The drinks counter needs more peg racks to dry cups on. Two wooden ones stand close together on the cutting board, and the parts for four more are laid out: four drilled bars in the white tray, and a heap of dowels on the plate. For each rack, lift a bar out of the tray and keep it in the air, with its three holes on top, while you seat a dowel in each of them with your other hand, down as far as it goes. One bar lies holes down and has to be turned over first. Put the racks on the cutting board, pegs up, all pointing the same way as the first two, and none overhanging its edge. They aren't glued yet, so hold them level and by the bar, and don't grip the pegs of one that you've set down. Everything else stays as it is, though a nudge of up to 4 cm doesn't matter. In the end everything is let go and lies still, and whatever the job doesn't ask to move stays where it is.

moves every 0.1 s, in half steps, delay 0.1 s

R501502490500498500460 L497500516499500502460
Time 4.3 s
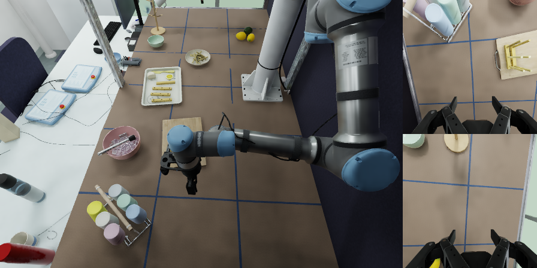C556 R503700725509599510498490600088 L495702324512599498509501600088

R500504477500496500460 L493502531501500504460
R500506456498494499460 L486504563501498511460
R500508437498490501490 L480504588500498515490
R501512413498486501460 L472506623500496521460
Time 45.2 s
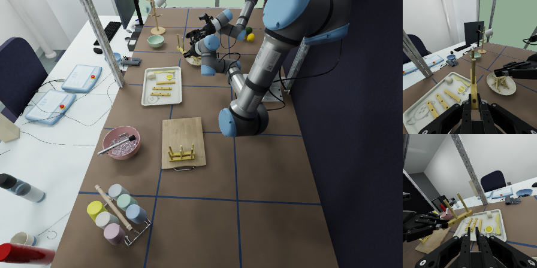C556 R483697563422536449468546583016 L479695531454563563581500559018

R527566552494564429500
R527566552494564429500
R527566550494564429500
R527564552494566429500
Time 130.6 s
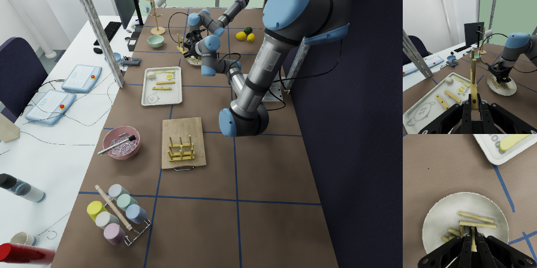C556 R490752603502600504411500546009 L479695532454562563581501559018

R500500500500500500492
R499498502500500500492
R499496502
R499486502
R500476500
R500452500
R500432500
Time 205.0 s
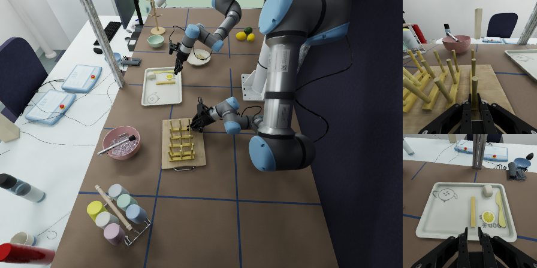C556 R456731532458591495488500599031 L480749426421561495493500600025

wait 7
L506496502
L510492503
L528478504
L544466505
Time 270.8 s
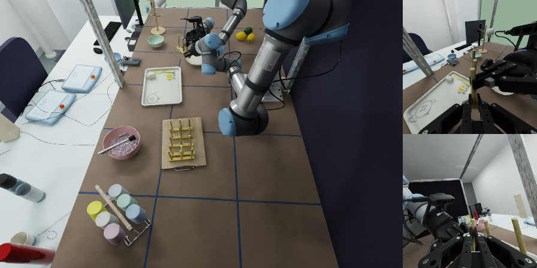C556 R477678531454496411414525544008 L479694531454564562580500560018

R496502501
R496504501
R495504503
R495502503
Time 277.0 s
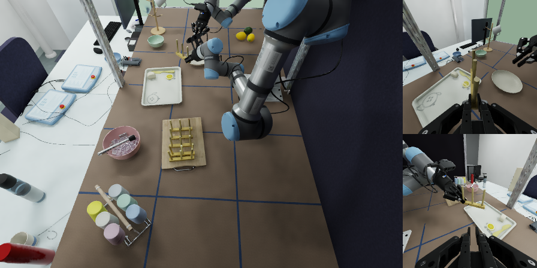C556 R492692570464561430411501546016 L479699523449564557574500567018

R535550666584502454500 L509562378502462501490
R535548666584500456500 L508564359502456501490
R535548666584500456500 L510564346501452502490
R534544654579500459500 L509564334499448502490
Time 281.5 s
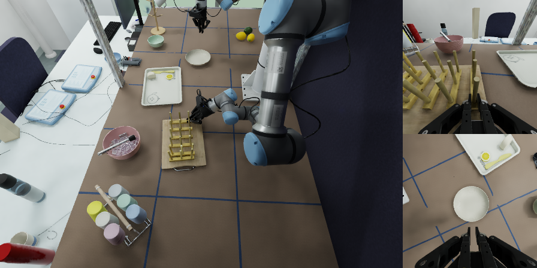C556 R501705614500600500412500547016 L479748440422562494492499600018

L502504499498500499514
hold
hold
hold
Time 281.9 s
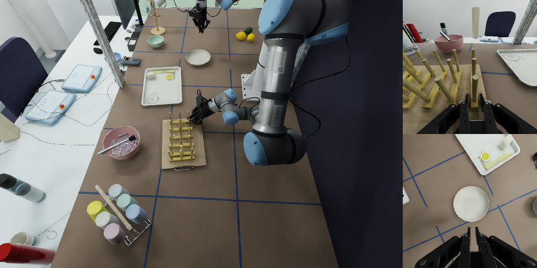C556 R501705614500600500412500547016 L479749440422562493492500600032

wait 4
L504494501
L508492500
L524478503
L541466504
L555442504502494492500
L565422505505490485500
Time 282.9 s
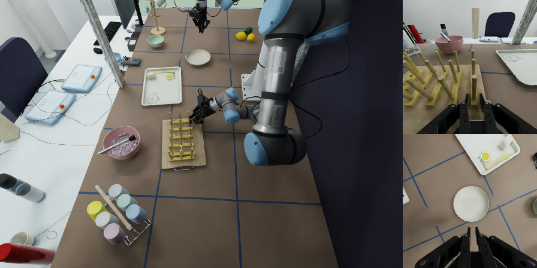C556 R501705614500600500412500547016 L482747441422562493492501600032

L553400505509478469500
L540386506514468454500
L524374503516460444500
L514368502519454437500
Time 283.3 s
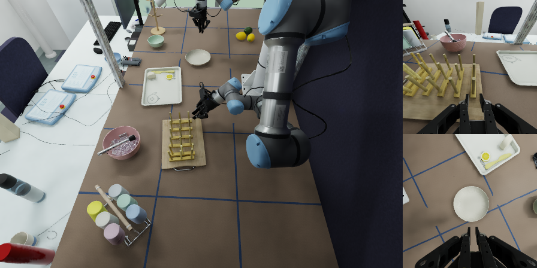C556 R501705614500600500412500547016 L488736442430571490484499599032

L512374503518454439500
L510382503519458443500
L508398502517464451500
L508414502514470460500
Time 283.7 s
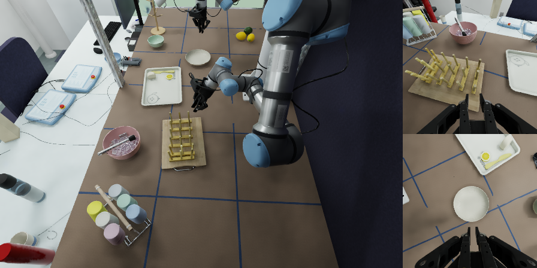C556 R501705614500600500412500547016 L489722442453587484466499594032

L505436504511478470500
L503454503506484479500
L501470502504490487500
L499482502502494492500
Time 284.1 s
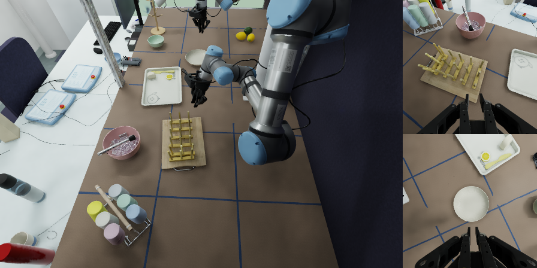C556 R501705614500600500412500547016 L490714442467593484457500590032

L500490500
L498494499
L498496499
hold
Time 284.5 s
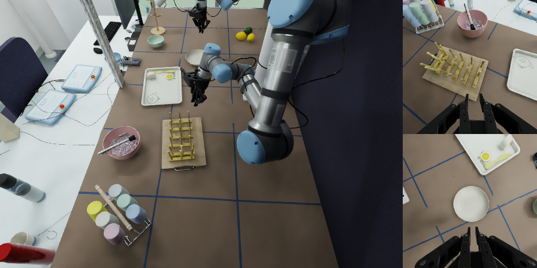C556 R501705614500600500412500547016 L490712442470594484455500589032

hold
hold
hold
hold
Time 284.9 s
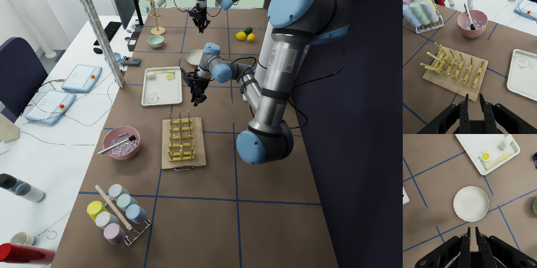C556 R501705614500600500412500547016 L490712442470594484455500589032

hold
hold
hold
hold
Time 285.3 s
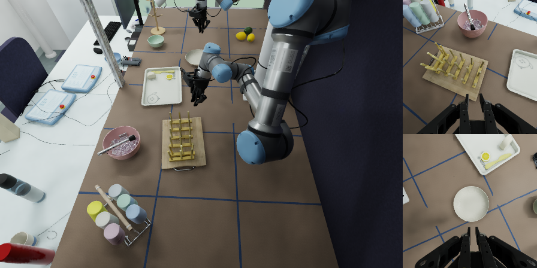C556 R501705614500600500412500547016 L490712442470594484455500589032

hold
hold
hold
hold
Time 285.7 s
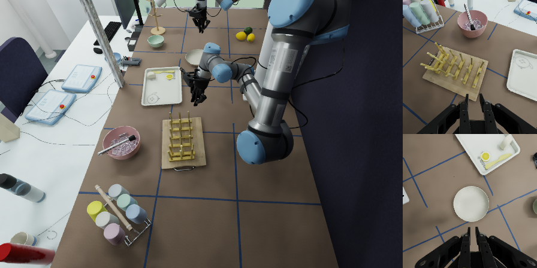C556 R501705614500600500412500547016 L490712442470594484455500589032

done
